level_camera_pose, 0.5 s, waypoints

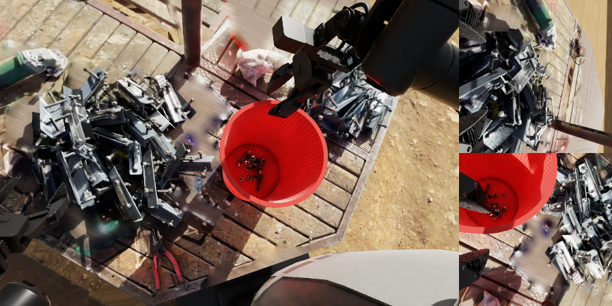R 177 600 284, -36 93 -8, -1 9 100, 53. L -329 662 99, 9 58 81, 99 0 -11, 92. Camera 859, 13 96 25, 99 -13 0
R544650321464593492499509600053 L418666275509558581599500489092

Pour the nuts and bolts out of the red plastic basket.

R545658320464593491500509600040
